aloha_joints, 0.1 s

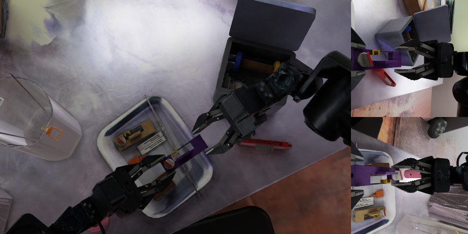R joints -14 -45 37 -115 -9 18 71, 308 -66 166, -25 76 -61, 95 30 -1, 41. L joints 7 56 -41 -125 25 8 -19, 276 32 149, 29 -89 -36, -95 -31 1, 30. Camera 206 25 1006, 19 -5 -98, -26 -97 0
[0.125, 0.975, -0.715, -2.186, 0.442, 0.146, -0.339, 0.28, -0.246, -0.783, 0.646, -2.002, -0.152, 0.320, 1.243, 0.38]

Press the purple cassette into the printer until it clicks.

[0.097, 0.989, -0.712, -2.255, 0.457, 0.262, -0.318, 0.00, -0.304, -0.812, 0.662, -2.126, -0.105, 0.481, 1.260, 0.39]
